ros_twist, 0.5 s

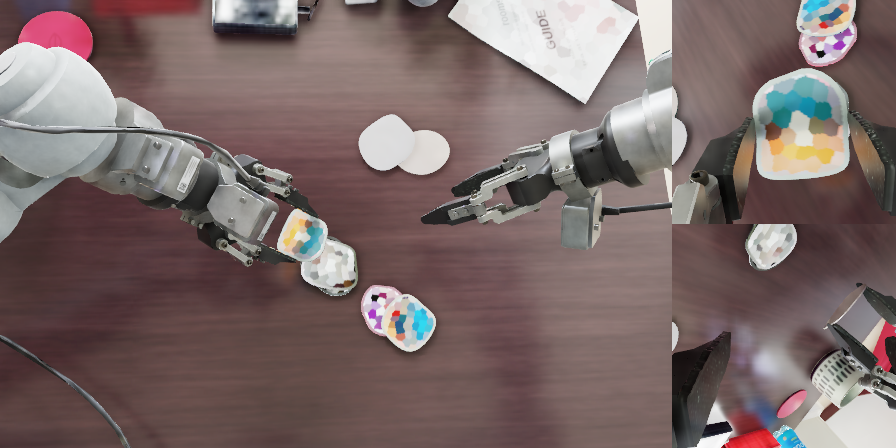R 353 -187 163, -8 72 -69, -55 55 63, 77. L 334 -46 107, -14 -65 -75, -87 44 -22, 47. Camera 156 -20 872, 24 -8 -97, -2 -100 8

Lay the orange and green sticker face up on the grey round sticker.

right_twist: {linear: {x: -0.016, y: -0.088, z: -0.055}, angular: {x: -0.62, y: -0.21, z: 0.17}}
right_gripper: {position: 0.079}
left_twist: {linear: {x: -0.015, y: -0.045, z: -0.078}, angular: {x: 0.64, y: -0.13, z: -0.16}}
left_gripper: {position: 0.037}
